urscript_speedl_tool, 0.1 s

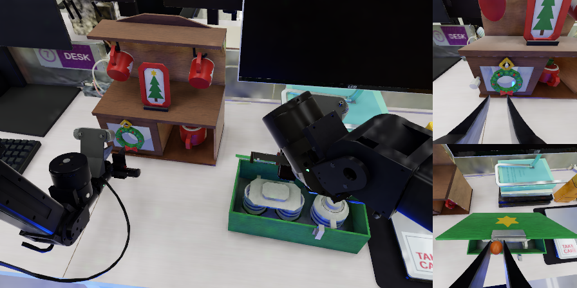R 146 389 328, 13 72 68, 98 1 -20, 18. L -241 529 481, 14 24 96, 99 0 -15, 31. Camera 607, 0 72 69, 100 0 0

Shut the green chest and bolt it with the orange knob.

speedl(in_tool([-0.136, 0.004, 0.022, 0.01, -0.09, 0.00]), a=5) # right
rq_move(241) # right
speedl(in_tool([0.010, -0.117, -0.012, -0.03, 0.05, -0.01]), a=5) # left
rq_move(164) # left
